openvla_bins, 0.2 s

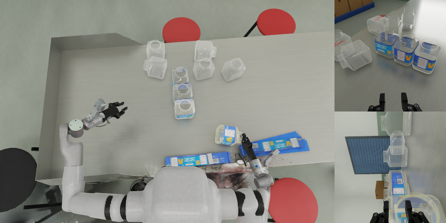R 431 143 1200, -30 -90 30, 1 31 95, 27. L -233 -26 1121, 74 -42 53, 61 75 -26, 27. Camera 1279, -1 -32 -95

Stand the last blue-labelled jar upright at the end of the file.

128 128 128 129 129 126 0 128 128 128 128 128 128 100
